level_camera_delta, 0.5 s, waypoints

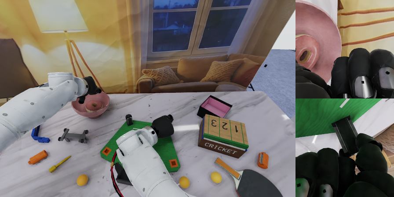R 73 560 397, 1 72 69, -100 1 1, 29, tips -56 -110 191, -45 -149 201, -50 -116 104, -25 -109 113, -14 -106 107. L -334 459 536, -56 76 32, 49 0 87, 86, tips -54 87 212, -40 192 217, -23 116 122, -2 110 119, 11 106 111. Camera 619, -1 69 72, 100 2 0

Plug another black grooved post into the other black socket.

R500500500500500500517t495504501i495491503 L500500500500500500502t501500500i501499500
